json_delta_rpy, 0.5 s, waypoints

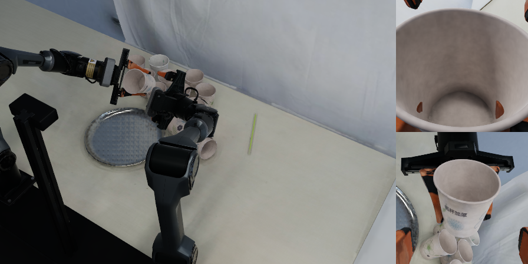R 335 -17 274, 34 91 -25, 62 -2 79, 91. L 376 63 238, 44 -86 -26, -65 -11 -75, 57. Camera -496 -666 1215, 59 36 -72, 53 -85 0

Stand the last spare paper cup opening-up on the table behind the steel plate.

{"right": {"position": {"x": 55.8, "y": -18.1, "z": -0.8}, "rotation": {"roll": -1.9, "pitch": -3.0, "yaw": -13.6}, "grip": 0.93}, "left": {"position": {"x": 39.4, "y": 75.9, "z": -21.3}, "rotation": {"roll": -5.5, "pitch": 7.0, "yaw": 11.9}, "grip": 0.46}}
